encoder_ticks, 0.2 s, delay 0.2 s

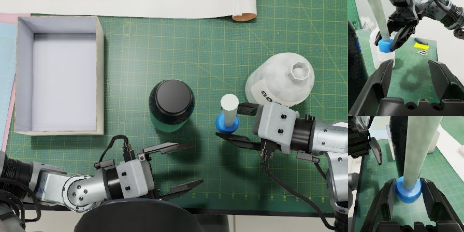R joints -11 -53 -17 -33 36 35 73, 208 -109 156, 18 88 -43, 98 -21 -4, 35. L joints -69 63 -112 -43 -38 -29 27, 139 -56 155, 27 -96 0, -96 -27 5, 51. Camera 149 2 784, 10 -4 -99, 3 -100 5
1928,1445,1855,1674,2461,2451,2875,35,1263,2761,768,1563,1610,1720,2350,51

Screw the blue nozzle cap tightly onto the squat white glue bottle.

1881,1408,1824,1747,2485,2459,2896,0,1292,2657,799,1601,1629,1765,2431,50
